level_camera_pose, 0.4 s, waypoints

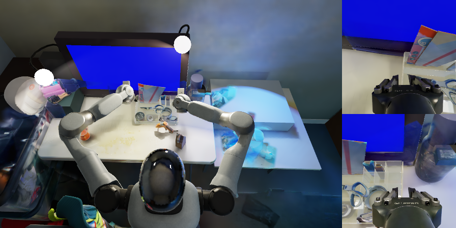R 57 1138 875, 0 82 58, 100 2 -2, 26. L -262 1134 905, 0 86 51, 100 -4 7, 26. Camera 1277, 0 82 57, 100 0 0
R514784469500582558600502498026 L434784476500586551600496507026

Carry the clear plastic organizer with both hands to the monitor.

R514783469500581558600502498026 L434783476500586551600496507026
